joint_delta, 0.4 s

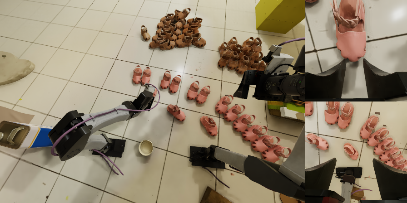R joints -12 85 110 -88 -4 -10, 267 -361 315, 46 -3 -89, -3 -100 2, 87. L joints -42 93 45 -3 -14 -17, 292 88 35, 61 -22 -76, -35 -94 -1, 39. Camera 57 4 728, 34 7 -94, 9 -100 -4

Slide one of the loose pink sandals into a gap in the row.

L477569585459435407499
